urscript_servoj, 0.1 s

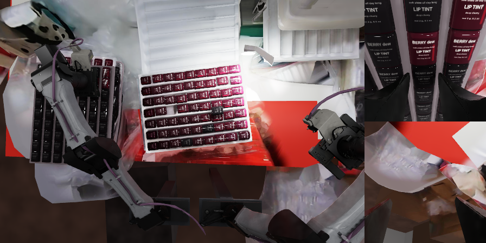R joints -43 109 110 -91 0 -90, 229 -395 281, -2 1 -100, 73 -68 -2, 87. L joints 30 154 149 -79 6 32, 433 383 123, 14 -3 -99, -5 -100 3, 38. Camera 295 -2 939, 4 6 -100, 0 -100 -6
servoj([-0.7519, 1.9080, 1.9168, -1.5956, 0.0026, -1.5738]) # right
rq_move(1) # right
servoj([0.5242, 2.6807, 2.5939, -1.3789, 0.1006, 0.5642]) # left
rq_move(145) # left

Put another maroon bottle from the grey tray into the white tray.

rq_move(0) # right
servoj([0.5234, 2.5841, 2.5553, -1.3793, 0.1028, 0.5630]) # left
rq_move(147) # left
